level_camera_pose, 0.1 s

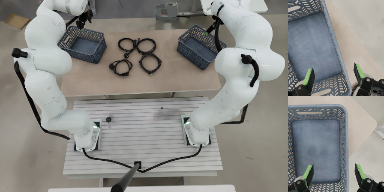R 464 806 823, -15 97 19, 73 -2 68, 82. L -437 804 879, -20 97 13, 50 -1 87, 82. Camera 988, -2 93 37, 100 2 0
R616702456485597519573498568082 L391701470480597513550499587082

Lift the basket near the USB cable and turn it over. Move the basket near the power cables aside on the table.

R618702457485597518573498569082 L389700472479597511543499590082
